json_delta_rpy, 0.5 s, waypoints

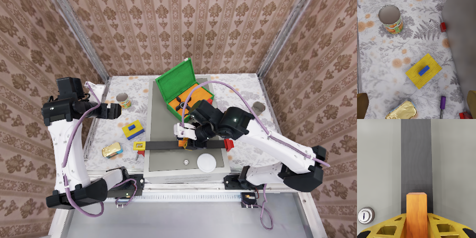R 116 -9 264, -3 58 -82, 100 5 0, 16. L 258 330 304, 57 -8 -82, -13 -99 1, 92. Camera -108 3 845, 50 3 -87, 0 -100 -3

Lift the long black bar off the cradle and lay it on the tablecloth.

{"right": {"position": {"x": -2.1, "y": 3.9, "z": 8.0}, "rotation": {"roll": 2.0, "pitch": 0.0, "yaw": 0.5}, "grip": 0.00}, "left": {"position": {"x": 0.0, "y": -0.1, "z": 0.0}, "rotation": {"roll": -0.1, "pitch": 0.0, "yaw": -0.1}, "grip": 1.00}}
